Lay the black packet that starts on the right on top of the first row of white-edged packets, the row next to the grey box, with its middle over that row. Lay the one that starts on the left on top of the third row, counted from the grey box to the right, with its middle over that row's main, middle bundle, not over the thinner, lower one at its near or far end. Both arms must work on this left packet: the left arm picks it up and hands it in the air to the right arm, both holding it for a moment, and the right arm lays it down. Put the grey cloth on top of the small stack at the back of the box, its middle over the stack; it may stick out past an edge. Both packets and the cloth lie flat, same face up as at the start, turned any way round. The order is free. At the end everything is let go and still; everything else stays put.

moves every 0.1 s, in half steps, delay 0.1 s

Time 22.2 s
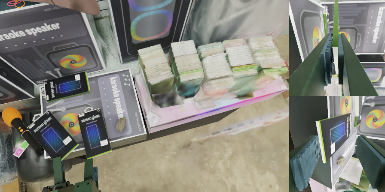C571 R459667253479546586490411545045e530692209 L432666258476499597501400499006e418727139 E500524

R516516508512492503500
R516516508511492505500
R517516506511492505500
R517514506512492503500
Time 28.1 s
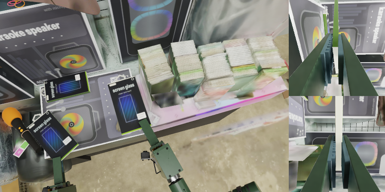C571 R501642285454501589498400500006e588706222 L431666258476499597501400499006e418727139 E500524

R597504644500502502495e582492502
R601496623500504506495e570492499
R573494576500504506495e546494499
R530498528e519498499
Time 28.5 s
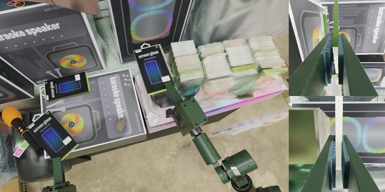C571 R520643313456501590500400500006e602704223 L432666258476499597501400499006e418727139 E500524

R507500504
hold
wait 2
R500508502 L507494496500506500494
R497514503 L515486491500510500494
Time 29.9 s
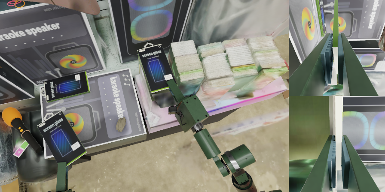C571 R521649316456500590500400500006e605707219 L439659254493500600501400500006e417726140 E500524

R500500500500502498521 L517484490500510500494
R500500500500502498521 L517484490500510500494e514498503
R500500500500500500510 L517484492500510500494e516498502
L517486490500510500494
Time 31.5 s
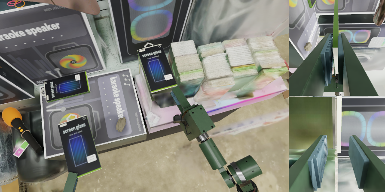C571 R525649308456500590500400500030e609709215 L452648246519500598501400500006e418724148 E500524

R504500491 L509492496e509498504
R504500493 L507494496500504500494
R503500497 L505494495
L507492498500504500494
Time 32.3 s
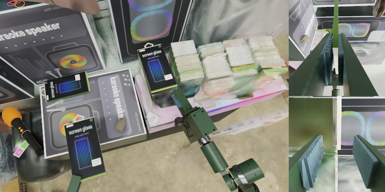C571 R526649307456500590500400500036e609710214 L456645245525501597501400501006e418722151 E500524

L502496499
L503496497
L505496497
L505496497500504500494
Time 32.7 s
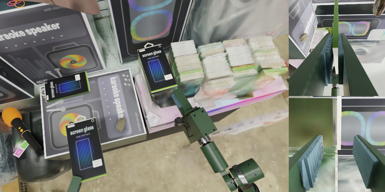C571 R526649307456500590500400500036e609710214 L456644244527501596501400501006e419722152 E500524

L505496497
L505496497
L505496497500504500494
L505496497
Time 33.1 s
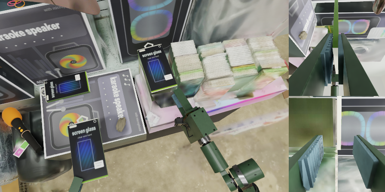C571 R526649307456500590500400500036e609710214 L457643244529501596501400501006e419721153 E500524

L502496499
hold
hold
hold
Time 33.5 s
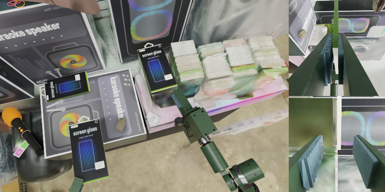C571 R526649307456500590500400500036e609710214 L458643243530501595501400501006e419721154 E500524

hold
R499504498e500502498
R493510494496496499500e499502498
R488516491490490498500e496502499
R482522483488486497500e495504497
R475528475486482497500e495504495
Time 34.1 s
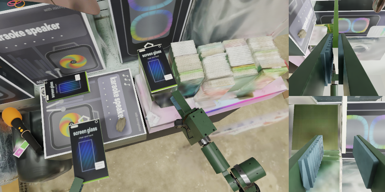C571 R524652304451505587498400505036e609710214 L458643243530501595501400501006e419721154 E500524

R471530468484478498500e495504495
R468528457482474498500e493506494
R464524446484468496500e491506494
R463516435486464498500e492508492
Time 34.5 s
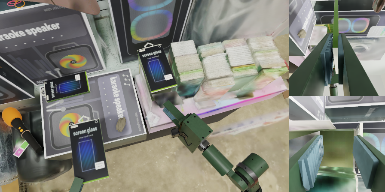C571 R518658296437516576494401515036e608711213 L458643243530501595501400501006e419721154 E500524

R465510425488460499500e492508492
R469500418493458502500e492508492
R475488411495456505500e494508490
R483480405499456506500e491506494
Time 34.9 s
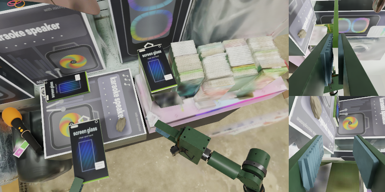C571 R510659279417521551488403520036e606713211 L458643243530501595501400501006e419721154 E500524

R491472405502456509500e492506492
R499468407506456510500e494506492
R508462411509460513500e494506492
R515460417509464515500e494506492
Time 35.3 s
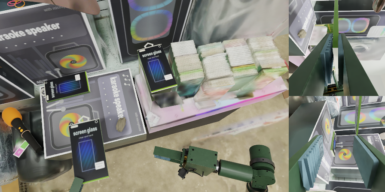C571 R509652258403514521489401512036e605714209 L458643243530501595501400501006e419721154 E500524

R519464426509468513500e493504494
R520468437509472513500e495504495
R521472450509478513500e497504495
R517480465506486510500e497504495
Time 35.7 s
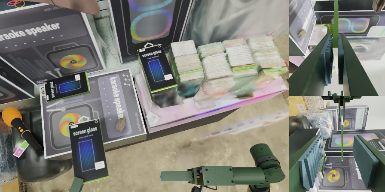C571 R513644242400502497498400502036e604715208 L458643243530501595501400501006e419721154 E500524

R509488480503492505500e498502500
R504496493e500500502
hold
hold
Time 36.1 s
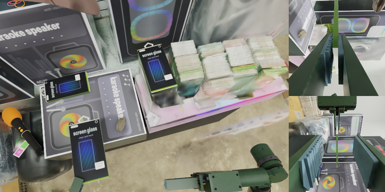C571 R515643239400500493500400501036e603715207 L458643243530501595501400501006e419721154 E500524

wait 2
L501502502e496500499
L504506507500504502494e495500503
L507512512497508503494e496498507
L512514518495512505494e497494512
L515514520493516504494e498492516
L515516520493518504494e496492517
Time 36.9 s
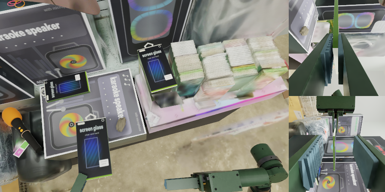C571 R515643239400500493500400501036e603715207 L460645246537505593504400503006e418720155 E500524

L517514521495520505494e494492517
L518510519495520503494e494490517
L515504514496522499494e496490517
L514496510499524498494e496490517
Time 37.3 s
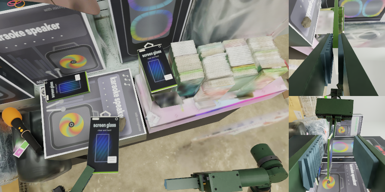C571 R515643239400500493500400501036e603715207 L464648250551510586508401507006e417718159 E500524

L511490507501524496494e496490517
L508484502501522494494e496490517
L507480498501522494494e496490517
L503476495504520493494e498490516
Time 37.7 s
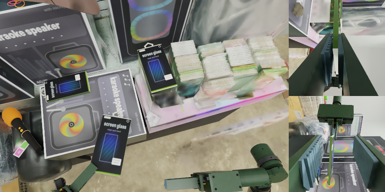C571 R515643239400500493500400501036e603715207 L466646251566508575506400505006e416716162 E500524

L500474494506516491494e498494510
L500478494506514493494e498494510
L499484496503510495494e500494508
L499490498501506496494e499496506
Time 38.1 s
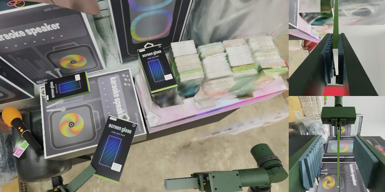C571 R515643239400500493500400501036e603715207 L467641250574502567502400501006e415715164 E500524

L498496500e499498504
hold
hold
hold
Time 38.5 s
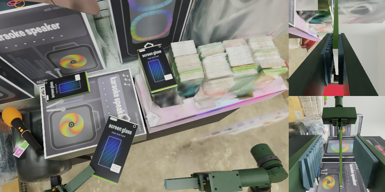C571 R515643239400500493500400501036e603715207 L466640250576500565500400500006e416714165 E500524

hold
L501504502500500502494e501498502
L506516508495506505494e502494509
L512528511490514508494e501486519
L515534512489520510494e502482525
L516536508487526509494e503476530
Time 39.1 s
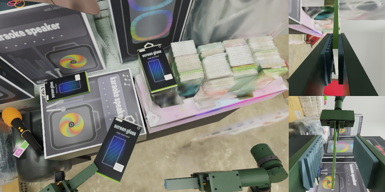C571 R515643239400500493500400501036e603715207 L469646252581509558507400506006e416711169 E500524

L515532500488532507494e503472536
L511522490491538504494e505468538
L505508479492542498494e507464539
L500492469497544495494e507462539
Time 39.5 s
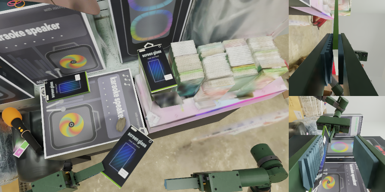C571 R515643239400500493500400501036e603715207 L471652250594515531512401511006e417705176 E500524

L493480461502546490494e505462538
L486470457505542487494e506464533
L482466458508538485494e507468529
L482468465510532486494e504472524
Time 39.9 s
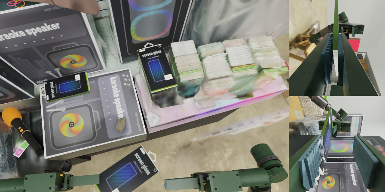C571 R515643239400500493500400501036e603715207 L469647242600507504507400505006e418699183 E500524

L484474473507522487494e504480516
L489484485504512493494e504488509
L495494495503504497494e501494504
hold
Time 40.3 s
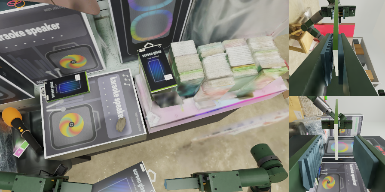C571 R515643239400500493500400501036e603715207 L466643237599500490500400500006e419695186 E500524

hold
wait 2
R494500500 L506500501
R490500499 L512500501
R492500500 L510500501e464510497
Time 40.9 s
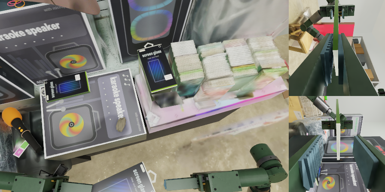C571 R514643239400500493500400501036e603715207 L467642237599500489500400499006e419695186 E500524

R494500500 L508500502e452512496
R492500500 L506504501
R492500500 L508502500
R492500500 L508500502e471504499
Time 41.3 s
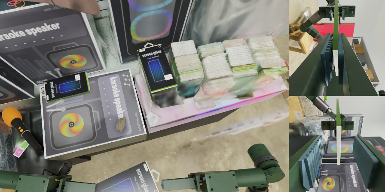C571 R512643239400500493500400501036e602715207 L469642237599500489500400499006e413697185 E500524

R494500500 L508500502e463504499
R494500500 L506502501
R494500500 L506500500498502501494
L504500501e477500500
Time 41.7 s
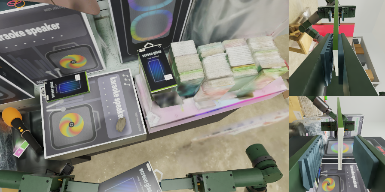C571 R511643239400500493500400501036e601715207 L471642237599500489500400500006e410697185 E500524

R498498500 L504500501e472504497
R496498499 L504502501
R494500500 L506502501
R494500500 L508502502
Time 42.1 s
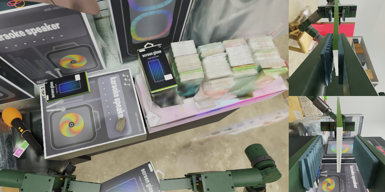C571 R510643239400500493500400501036e601715208 L472642237599500488500400500006e407697185 E500524

R496500501 L506500501e482502498
R494500500 Le476502498
R494500500
R494500500
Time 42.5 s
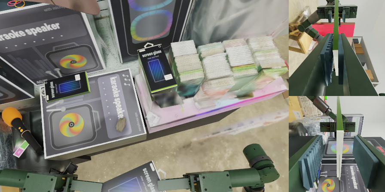C571 R509643239400500493500400501036e600715208 L473642238599500488500400500006e405697184 E500524

R494500499
hold
Le488502497
R500500502500500500464 Le488502497
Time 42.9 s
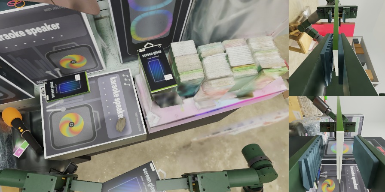C571 R508643239400500493500400501036e599715208 L473642238599500488500400500006e404697184 E500524

R500500502500500500464
R500500500500500500481
R500500500500500500495
R500500500500500500495
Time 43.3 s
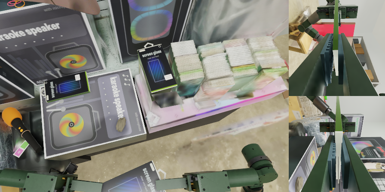C571 R508643239400500493500400501006e599715208 L473642238599500488500400500006e403697184 E500524

R500500500500500500495
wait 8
L500500498500500500530
L500500500500500500530
L500502500500500500518
hold
hold
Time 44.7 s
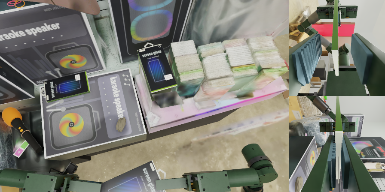C571 R508643239400500493500400501006e599715208 L473642238599500488500400500036e403697184 E500524

hold
L491500502
L483500502
L483500502
L485500500
L485500500
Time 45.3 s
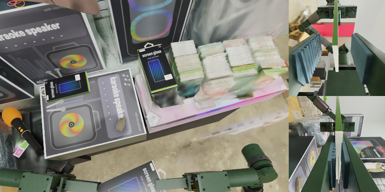C571 R508643239400500493500400501006e599715208 L470642238599500488500400500036e401697184 E500524

L487502501
L491500502
L491500502502500499509
L492500500502500499509
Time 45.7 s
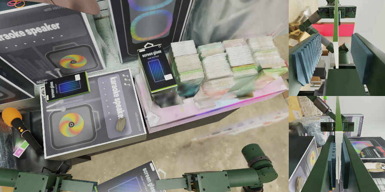C571 R508643239400500493500400501006e599715208 L468642238599500488500400500039e400697184 E500524

L492502500
L492500500
L494500500
L494500500
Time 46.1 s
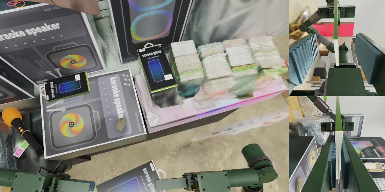C571 R508643239400500493500400501006e599715208 L466642238599500488499400499045e399697184 E500524

L494500500
L494500500
L494500500
L492500500
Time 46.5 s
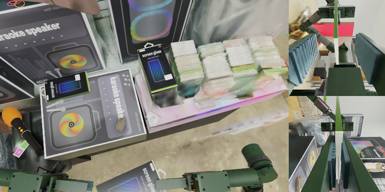C571 R508643239400500493500400501006e599715208 L464642238599500488499400499045e398697184 E500524

L492502500
L494502500
L494500500
L496500501
